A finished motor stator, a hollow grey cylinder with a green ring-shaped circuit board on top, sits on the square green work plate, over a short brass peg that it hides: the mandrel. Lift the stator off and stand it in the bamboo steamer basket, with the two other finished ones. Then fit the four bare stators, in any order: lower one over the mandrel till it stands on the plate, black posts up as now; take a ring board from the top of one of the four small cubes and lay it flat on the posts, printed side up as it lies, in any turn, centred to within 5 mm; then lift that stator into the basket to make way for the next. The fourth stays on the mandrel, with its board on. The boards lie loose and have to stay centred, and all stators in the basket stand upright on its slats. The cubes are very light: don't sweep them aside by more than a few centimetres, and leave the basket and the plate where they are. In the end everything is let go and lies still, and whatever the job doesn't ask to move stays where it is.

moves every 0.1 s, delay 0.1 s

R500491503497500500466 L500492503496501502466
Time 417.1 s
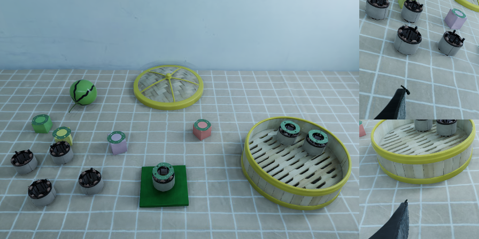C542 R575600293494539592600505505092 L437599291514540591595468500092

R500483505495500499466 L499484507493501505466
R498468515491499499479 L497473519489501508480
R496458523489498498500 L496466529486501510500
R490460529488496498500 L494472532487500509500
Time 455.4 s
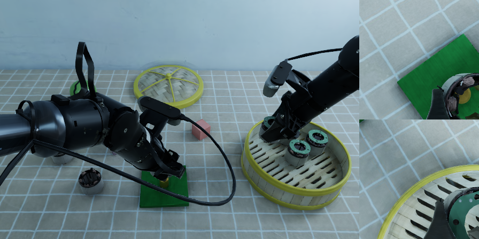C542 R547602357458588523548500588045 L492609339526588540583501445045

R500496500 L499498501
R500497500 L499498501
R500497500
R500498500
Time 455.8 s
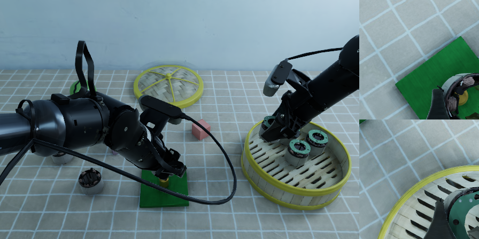C542 R547602357458588523548500588045 L492609339526588540583500445045

hold
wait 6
R500503499 L500502498
R500506498 L501504497
R500508498 L501505496
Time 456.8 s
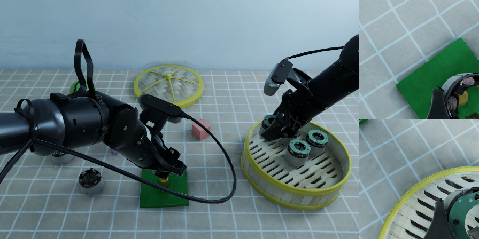C542 R547601357458587524548500588045 L492608339526588540583500445045

R501510498 L500508497
R501511498 L499511497
R501512498 L499513497
R501510499 L499512497
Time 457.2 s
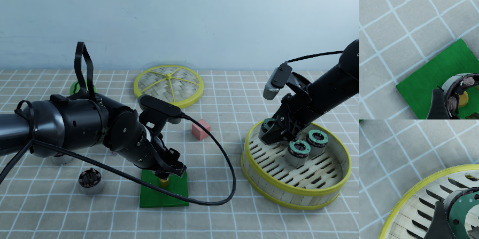C542 R547604356458587523548500588045 L492609339527587541583500445045

R501510499 L499511497
R501511500 L499510497
R501512500 L499510497
R501513500 L499511496
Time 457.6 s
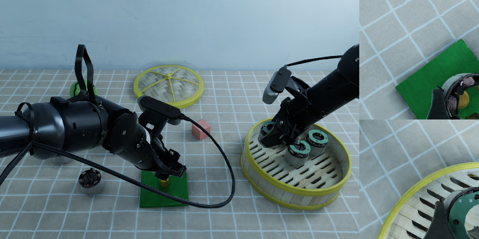C542 R546605356457587524548499588045 L492609339527587541583500445045

R501514499 L499511496
R501515499 L499510497
R501516499 L500509498
R501517500 L501509499
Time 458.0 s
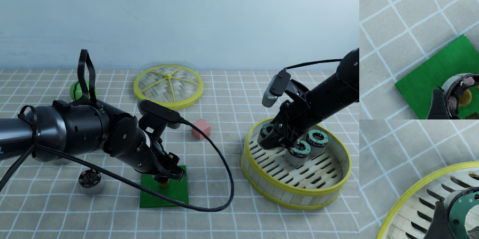C542 R546607356457587525548498588045 L491612338526588540583500445045

R501519500 L501509499
R501520500 L501509499
R501517499 L501506499
R501517499 L501506500
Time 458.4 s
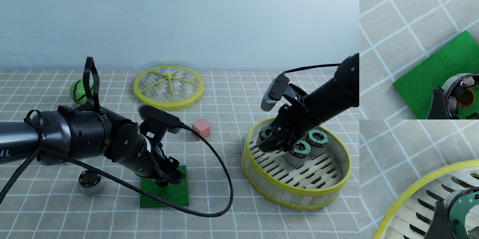C542 R546610356457587525548498588045 L491615338526588540584500445045

R501517499 L501507500
R500518500 L501508500
R500519500 L501509500
R500520500 L501509500
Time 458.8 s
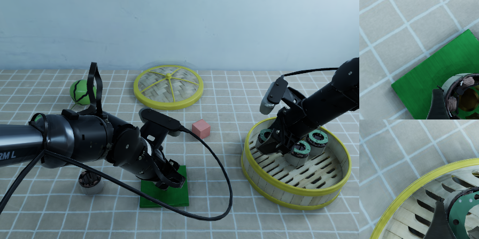C542 R546612357457587525548498588045 L492617339526588540584500445045

R500520499 L501509500
R500518499 L501507500
R500515498 L501505500
R500512498 L501502500
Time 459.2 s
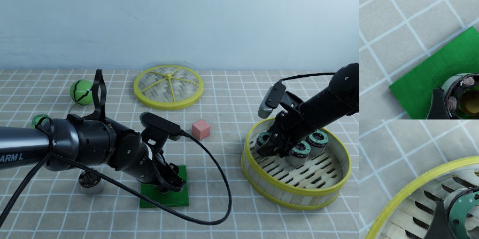C542 R546614357457587525548498588045 L492619339526588540584500445045

R500511497
R500510497
R500510497
R500509498
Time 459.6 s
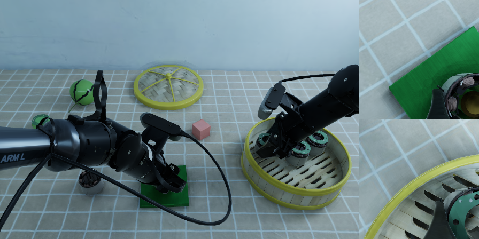C542 R546616357458587525548499588045 L492619339526588540584500445045

R500506499
R500503499
R500503499
R500503499
R500503499
R500502499
R500502499
R500502500
R500502500
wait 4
R500501500499500500516 L500500500500500500514
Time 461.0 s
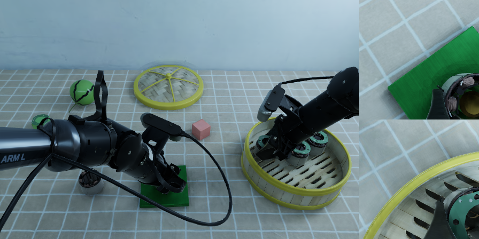C542 R547616357458587524548499588045 L492619339526588540583500445045

R500501500499500500516 L500500500500500500514
R500500500500500500510 L500500500500500500509
R500496500 L499501498
R500496500 L499501498
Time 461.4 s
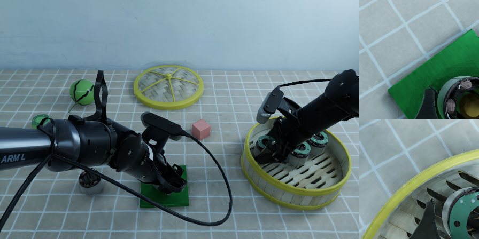C542 R546618357458588523548500588059 L492619339527587541583500445057

R500496500 L499501498
R499488501 L499491498
R498481502 L499481498
R498467501 L494465501500498500500
R499454501 L490453505500496500500
R494456502501505499500 L477461511500491500500
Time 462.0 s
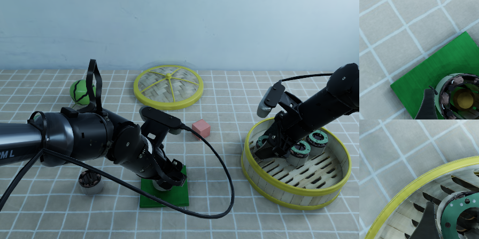C542 R546611358457587525550500587059 L492611339527587541584500446057

R488463503500510499500 L466476515500486501500
R484476503499513499500 L457491518500482501500
R484483503500514499500 L455499518499481501500
R487487504501513499500 L455500519500481501500
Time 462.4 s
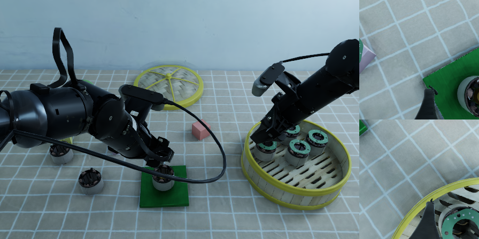C542 R541603358461588528560501580059 L481605345519587545592500461057

R489488507502513499500 L455502518499481501500
R489490507502512499500 L455503517499482501500
R489490507502512499500 L454504517499482501500
R489489508503511499500 L455505517499481501500
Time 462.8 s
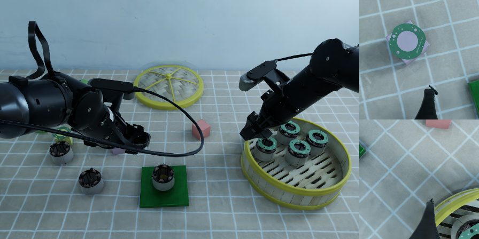C542 R537603360467589533572501569059 L466605351509587549599500483057

R489489508503511499500 L455506518499481501500
R489489508503511499500 L455506518499481501500
R489490508502512499500 L455505519499481501500
R489491508502512499500 L455505519499481501500
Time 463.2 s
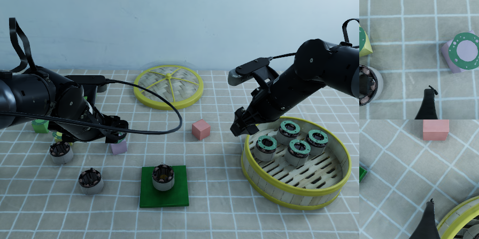C542 R532600361472588537580500560059 L453606357498587550600500504057

R489493508502512499500 L455505518498481501500
R493496507502508499500 L468505512498487501500
R494497506502507499500 L471505510498488501500
R495496506502506499500 L471504510499489501500
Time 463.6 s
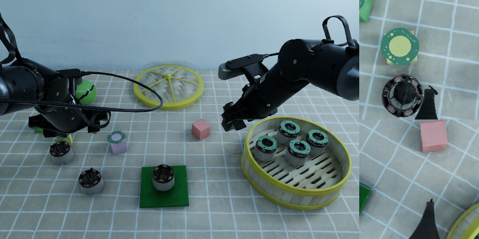C542 R530600362476588540585500552059 L443607362491587549598500518057

R495496507502507499500 L472504510499489501500
R495496506502505499500 L478504507499492501500
R496496506502504499500 L481504506498493501500
R497496505501503499500 L482504505498493501500
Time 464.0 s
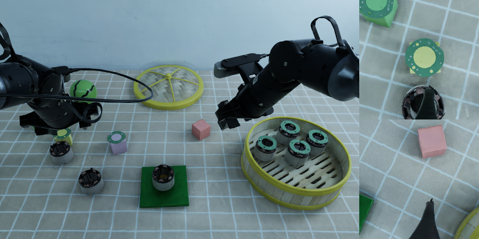C542 R528600363479588542589500546059 L437607365487587548596500527057

R497496505501503499500 L483503505498494501500
R497496504501503499500 L483503504499494501500
R498498502501502498500 L484503504499495501500
R499498502501502498500 L486503503499495501500
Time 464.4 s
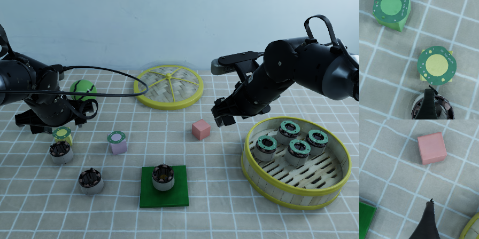C542 R526599364480588543590500543059 L434607366484587547595500533057

R499498502 L486503503498495501500
R499498502500502498500 L486504503498495501500
R499498502 L489503502498496501500
R500498502 L491503501499498501500
